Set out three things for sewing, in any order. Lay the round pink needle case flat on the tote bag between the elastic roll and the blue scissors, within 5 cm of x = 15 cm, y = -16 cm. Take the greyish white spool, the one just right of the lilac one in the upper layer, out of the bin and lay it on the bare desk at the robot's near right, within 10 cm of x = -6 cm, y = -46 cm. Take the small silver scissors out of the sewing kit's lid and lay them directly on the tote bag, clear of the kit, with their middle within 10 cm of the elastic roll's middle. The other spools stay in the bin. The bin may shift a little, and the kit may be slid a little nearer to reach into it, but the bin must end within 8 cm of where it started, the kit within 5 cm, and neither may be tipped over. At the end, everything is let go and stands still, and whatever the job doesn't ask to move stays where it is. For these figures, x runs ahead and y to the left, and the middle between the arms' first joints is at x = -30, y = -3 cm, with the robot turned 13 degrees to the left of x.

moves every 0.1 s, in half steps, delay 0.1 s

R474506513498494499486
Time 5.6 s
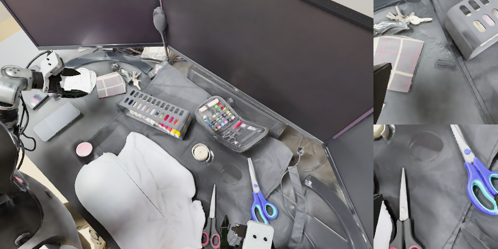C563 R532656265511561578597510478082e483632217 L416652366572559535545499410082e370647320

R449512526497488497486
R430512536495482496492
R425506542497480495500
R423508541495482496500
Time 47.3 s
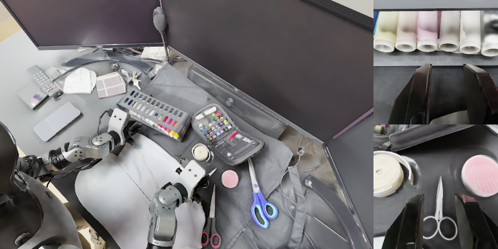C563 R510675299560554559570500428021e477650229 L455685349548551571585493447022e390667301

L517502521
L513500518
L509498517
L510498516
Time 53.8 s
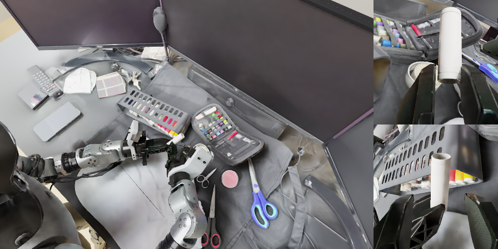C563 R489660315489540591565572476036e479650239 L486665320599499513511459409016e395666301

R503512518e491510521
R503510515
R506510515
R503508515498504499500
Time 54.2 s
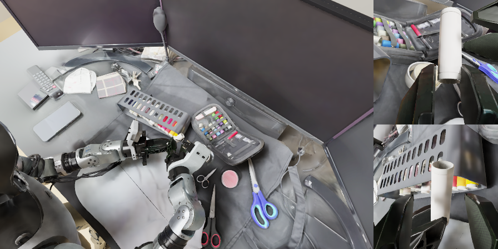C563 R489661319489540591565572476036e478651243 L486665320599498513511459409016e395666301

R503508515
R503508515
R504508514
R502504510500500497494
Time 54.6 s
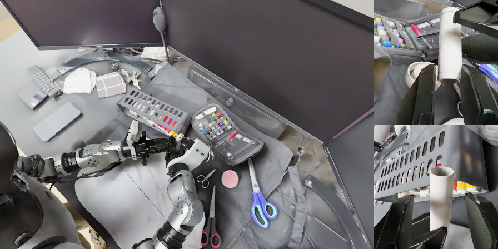C563 R489662321490541591565572475036e478651244 L486665320599498513511459409016e395666301

R502502504500500497494
R502502501500500497488
R503500503501500498488
R503500503501500498488
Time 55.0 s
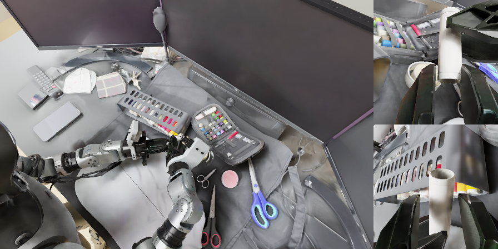C563 R488663322490541591565572475024e478651245 L486665320599499513511459409016e395667301

R503502500498502499488
R503500500498502499490
R503500500500500500491
R500498500500500500494
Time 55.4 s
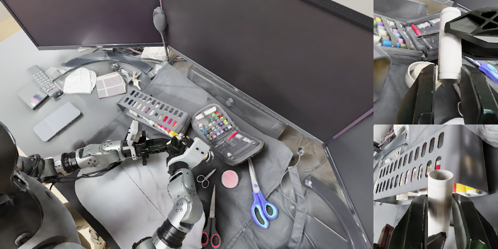C563 R489663322490541591565572475015e478651245 L486665320599499513511459409016e395667301

R500500500500500500495
R500500500500500500504
hold
hold
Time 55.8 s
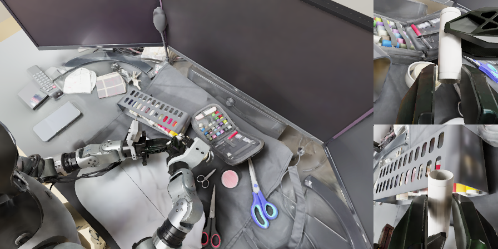C563 R489663322490541591565572475016e478651245 L486665320599499513511459409016e395667301

hold
L500500500500500500522
L500500500500500500522
L500500500500500500515
hold
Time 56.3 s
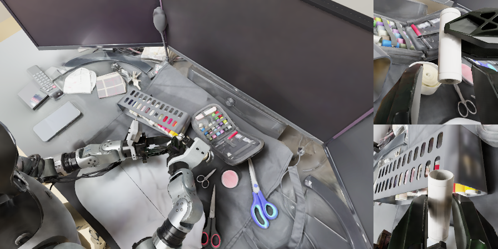C563 R489663322490541591565572474016e478651245 L486665320599499513511459409036e395667301

hold
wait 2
L481502498
L464506494
R513486484 L439504490
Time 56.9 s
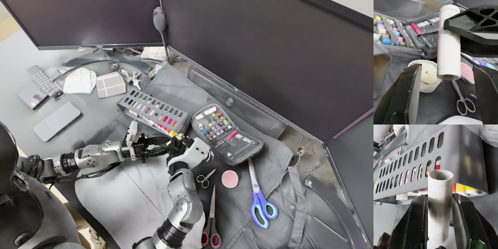C563 R489663322490541591565572475016e478651245 L484666319599499513511459410037e393667300

R524474470498500499500 L429502487
R517474473 L446494490
R520486459490496500500 L477490497
R528498443481496498500 L495492503
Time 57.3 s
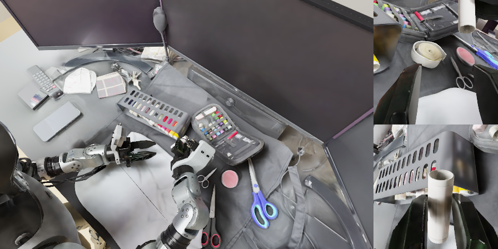C563 R492660318491542590566570474016e480649243 L474667317599499512511460409037e383667298

R530502437477496497500 L497498503
R526506436476494498500
R529508431474492497500
R533510427474492497500
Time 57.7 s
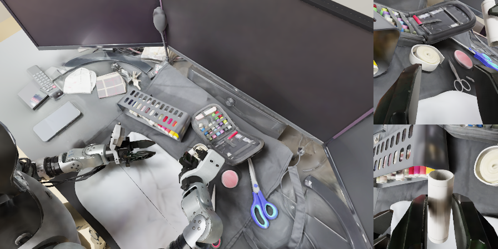C563 R498660307490555583569563466016e485642238 L474667317599498512511459409037e383667298

R534512425471494497500e521440461
R535518421470496496500e518434461
R534518422470496496500
R533518427471496497500
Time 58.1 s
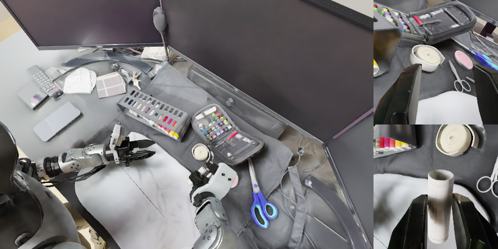C563 R505661293489568572573555460016e489632232 L473667317599498513511459409037e383667298

R535520421470496496500
R536524414468498495500
R525518440480500497500e498458480
R525516443481500495500e497460482
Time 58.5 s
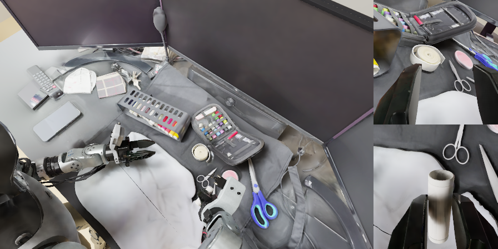C563 R510663280488579560576546454016e490623228 L473667318599498513511459409037e383667298

R523516436480498497500
R528522420474498494500
R524518438481502495500
R523516436481502495500
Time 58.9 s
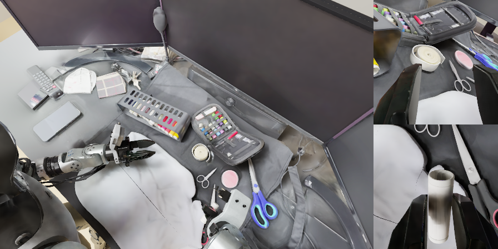C563 R512665270488586550579539452016e489617225 L473667318599498513511459409037e383667298

R523518426479500494500
R527524409473500492500
R520518437482500493500
R517516437482500493500
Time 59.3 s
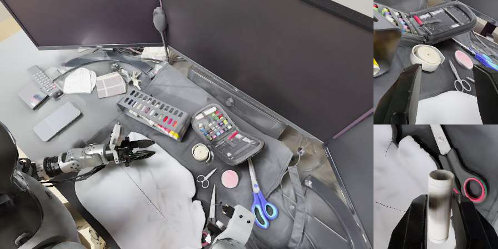C563 R515668259489591540580532449016e487614222 L473667318599498513511459409037e383667298

R516520426481500492500
R518524407476498491500
R516514438485498493500
R516512438483498492500
